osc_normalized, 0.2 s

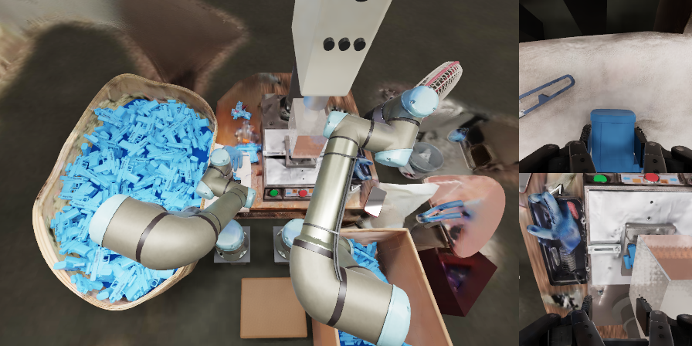R 347 -347 413, 46 7 -89, -2 100 6, 50. L 271 167 18, 0 0 -100, 8 100 0, 46. Camera -191 32 1082, 46 -2 -89, -1 -100 2

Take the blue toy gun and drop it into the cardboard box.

[-0.265, 0.078, -0.089, 0.187, 0.103, 0.012, -0.13, -0.001, -0.002, 0.083, -0.005, -0.001, 0.003, 0.87]
